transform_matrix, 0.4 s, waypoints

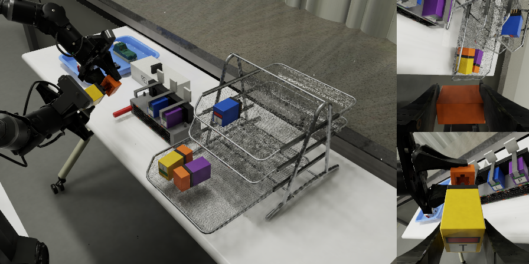R 265 -19 204, 81 53 -27, 28 -74 -61, 36. L 359 17 209, 30 -73 -62, 23 -57 79, 46. Camera 4 -789 704, 49 63 -61, 79 -61 1
right matrix: 0.519 0.282 0.807 0.265 -0.419 -0.739 0.528 -0.019 0.745 -0.612 -0.265 0.204; gripper: 0.036
left matrix: 0.925 0.230 0.301 0.359 0.379 -0.570 -0.728 0.017 0.004 0.788 -0.615 0.209; gripper: 0.046

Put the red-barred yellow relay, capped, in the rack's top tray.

right matrix: 0.530 0.273 0.803 0.277 -0.427 -0.732 0.531 -0.014 0.733 -0.624 -0.271 0.203; gripper: 0.020
left matrix: 0.925 0.231 0.302 0.359 0.380 -0.571 -0.728 0.017 0.004 0.788 -0.616 0.208; gripper: 0.030
